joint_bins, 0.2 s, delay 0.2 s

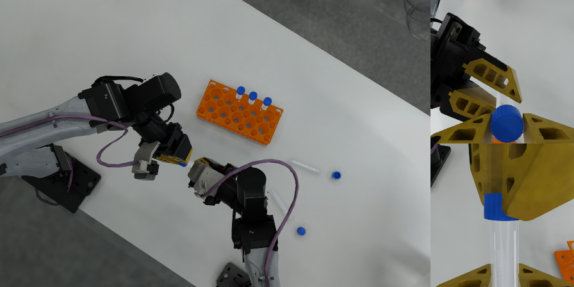R joints 39 78 40 0 -42 -38, 203 -5 153, 4 89 -46, 99 4 16, 13. L joints -33 85 67 -50 48 116, 198 33 195, -20 -76 -61, -43 63 -65, 21. Camera 211 -50 971, 8 5 -100, 55 -84 0

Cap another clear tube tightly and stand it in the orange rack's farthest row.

128 128 128 128 128 128 0 128 128 128 128 128 128 47
